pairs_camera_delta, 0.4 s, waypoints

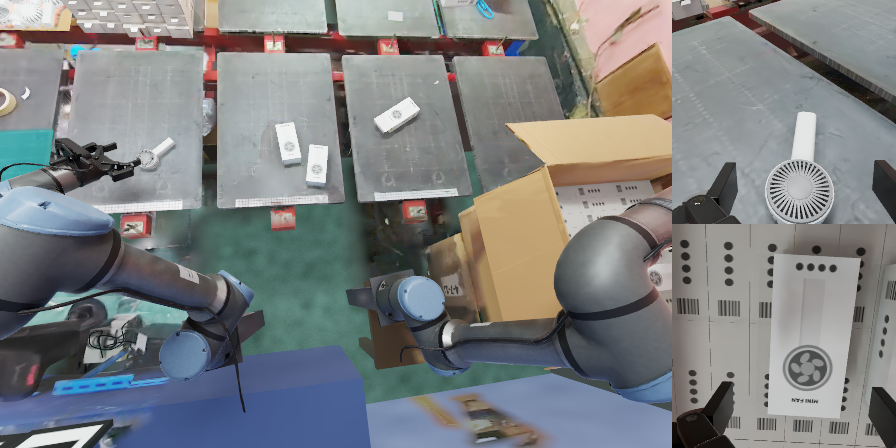R 859 24 749, -11 24 96, 13 96 -23, 88. L -653 -223 899, 39 -54 75, 84 55 -4, 88. Camera 986, 11 -24 -97

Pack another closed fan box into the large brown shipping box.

R: position x=-114 y=-62 z=-93 rotation rx=+0.9 ry=-1.9 rz=-7.7 | L: position x=+0 y=+0 z=+0
